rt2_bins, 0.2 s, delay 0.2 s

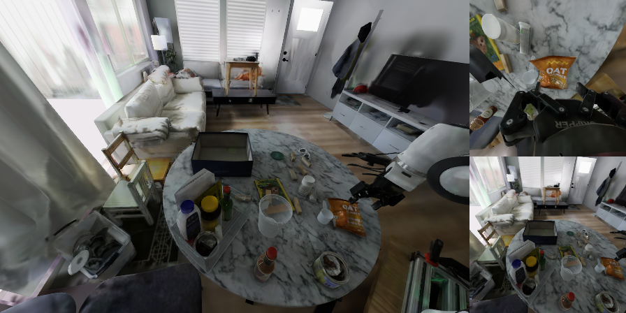R 302 -172 113, 11 10 -99, -76 -63 -15, 88. Camera 379 434 601, 57 -54 -63, -66 -75 5

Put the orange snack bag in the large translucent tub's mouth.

0 131 132 109 129 127 128 1
